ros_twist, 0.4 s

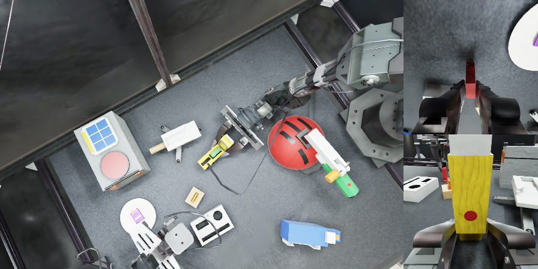R 177 -24 21, -19 97 -15, 98 19 1, 29. L 50 192 44, 6 -35 -94, 99 17 0, 11. Camera 131 52 753, 15 -8 -99, -51 -86 0

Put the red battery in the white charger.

right_twist: {linear: {x: 0.000, y: 0.000, z: 0.000}, angular: {x: 0.00, y: 0.00, z: 0.00}}
right_gripper: {position: 0.000}
left_twist: {linear: {x: -0.021, y: -0.065, z: 0.112}, angular: {x: 0.01, y: 0.00, z: -0.18}}
left_gripper: {position: 0.000}
